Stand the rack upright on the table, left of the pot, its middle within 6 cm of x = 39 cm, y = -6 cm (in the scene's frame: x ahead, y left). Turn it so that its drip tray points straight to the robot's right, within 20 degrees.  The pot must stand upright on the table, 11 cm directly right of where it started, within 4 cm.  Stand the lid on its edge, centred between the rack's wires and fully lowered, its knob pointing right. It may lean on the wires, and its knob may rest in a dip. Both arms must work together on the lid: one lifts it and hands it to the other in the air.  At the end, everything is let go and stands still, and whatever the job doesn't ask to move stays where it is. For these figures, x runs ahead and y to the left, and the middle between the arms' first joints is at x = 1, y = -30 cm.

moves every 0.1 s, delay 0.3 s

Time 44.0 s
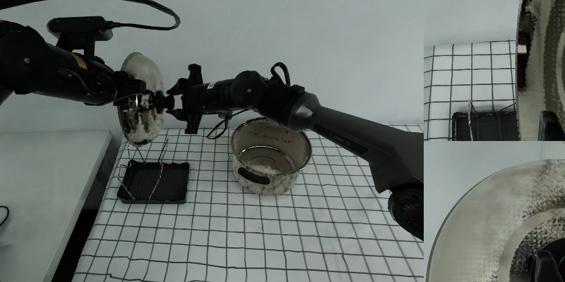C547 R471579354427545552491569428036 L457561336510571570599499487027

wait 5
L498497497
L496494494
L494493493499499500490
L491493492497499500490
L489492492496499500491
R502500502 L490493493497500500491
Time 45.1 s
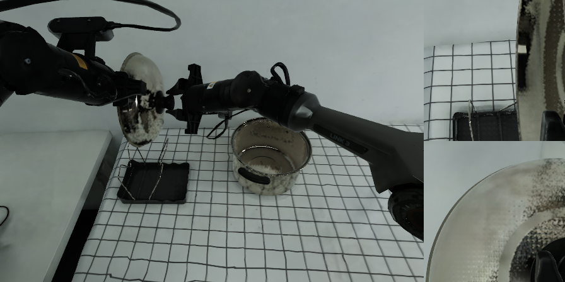C547 R471579353427545552492569428036 L457561336509571570599500487026

R503502503 L493495495498500500491
R504503504 L494496497
R504503504 L495496497
R504503504 L495496497
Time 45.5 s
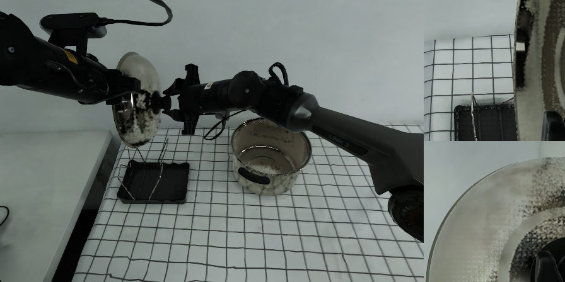C547 R469578352426544551492569428036 L455560334510573568599498487024

R504503504 L495497497
R504503503 L495497498
R503503503 L496498499500499501494
R502503502 L498498499
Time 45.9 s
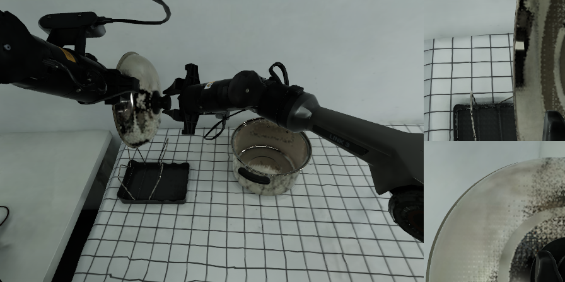C547 R469578352426544551492569428036 L455560334511573568599498487023

R498502498 L504498500
R495502495 L507498500
R495502495 L500500500500500500500
R497501497 L500500500
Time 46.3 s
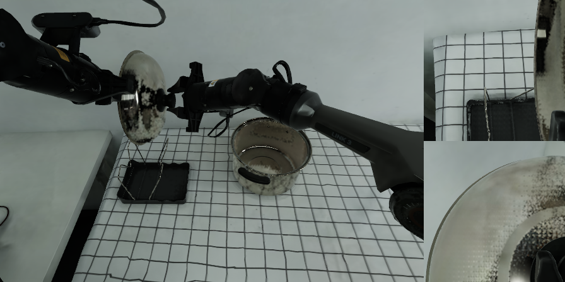C547 R472578354427544552491570429036 L452560334507574567599501488016

R497501497
R498501498
hold
hold
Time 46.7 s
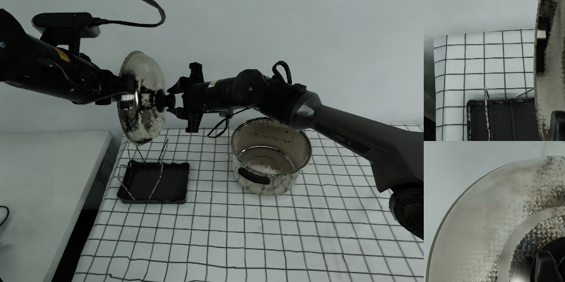C547 R472578354427544552491569428036 L452560334507574567599502489016

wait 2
L502500500
L504501500
L503502501
L502503503
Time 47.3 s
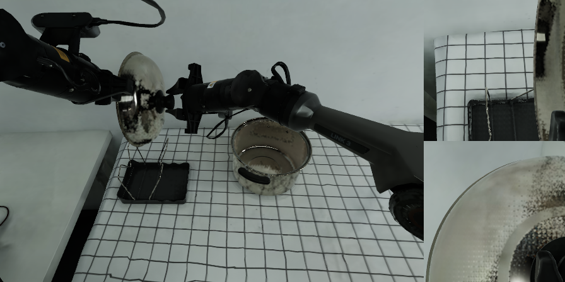C547 R471578353427545552491569428036 L452560334506574567599502489016

L501504504
L501505505
L501505505
L501505505
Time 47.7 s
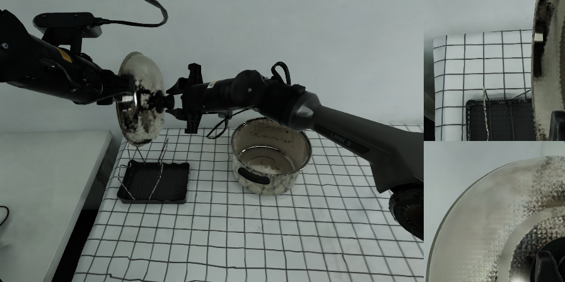C547 R471578353427545552491569428036 L452560334506574567599502489016

L501506506
L501507506
L501508506
L501509506
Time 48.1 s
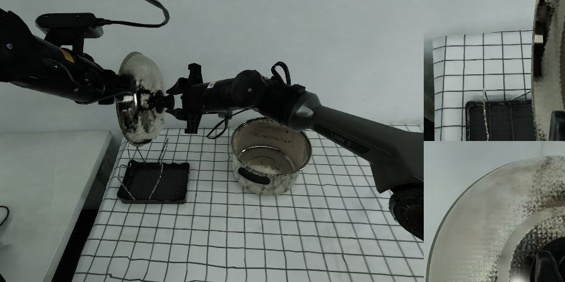C547 R471578353427545552491569428036 L452560334506574567599502489016

L500500500
L500500500
hold
hold
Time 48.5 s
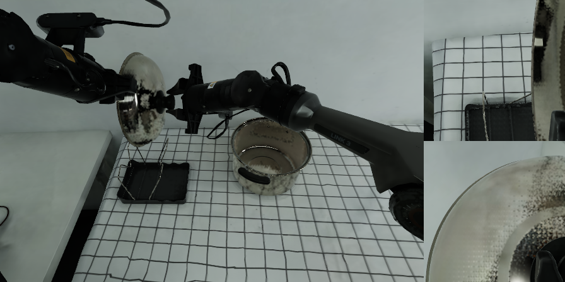C547 R471579354427545552491569428036 L453560335507573568599501489016

hold
L500501501500500500484
L500501501501500500484
hold
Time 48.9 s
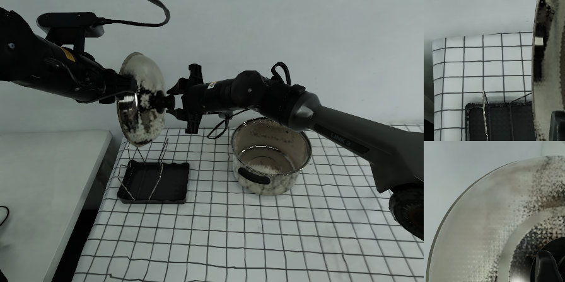C547 R471579354427545552491569428036 L453560335506574567599502489016

hold
hold
hold
hold
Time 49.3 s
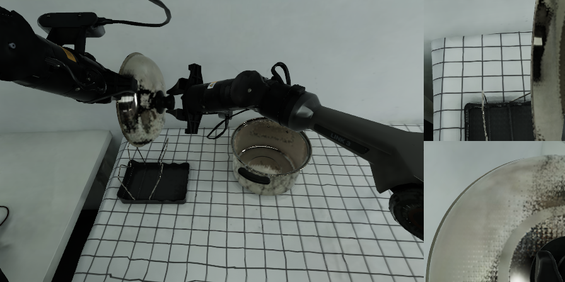C547 R471579353427545552491569428036 L453560335507574567599501489002

hold
hold
R499499499
hold
hold
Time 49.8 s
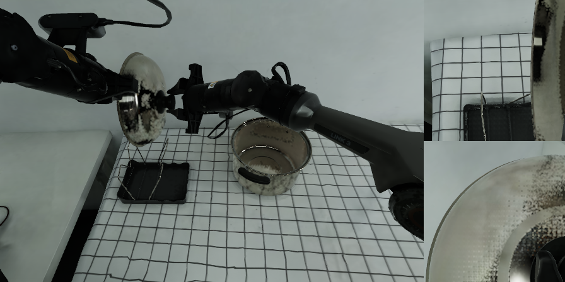C547 R471579354427545552492569428036 L453561335507573568599501489002

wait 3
R499499499500500500527
R499499499500500500527
R499500499500500500522
R502508502 L501496500
R503512503499500497500 L501495500
R503512503499500497500 L501495500
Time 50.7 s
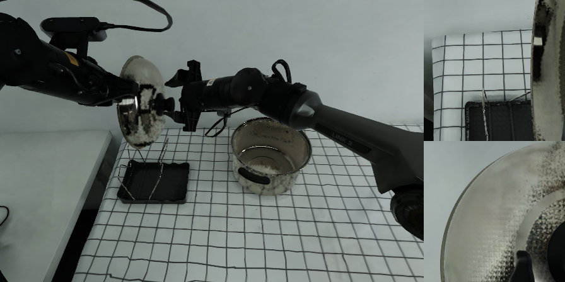C547 R470575353426543552490569429060 L453562335506574567599502489002

R502511502 L501496500
R507509499 L501496500
R512507497 L501496500
R525500492 L501496500
R534489487 L501497500
R527486490
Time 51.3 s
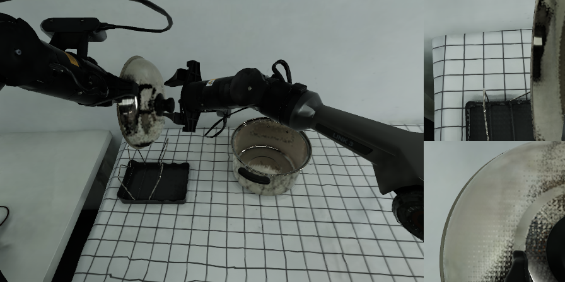C547 R471577352426544552491569428062 L453562335506574567599502489002

R528486488 L499500498499499499499
R531488485 L497501495499498498499
R533490484 L497502494499498498499
R534489482 L492506486499496495499
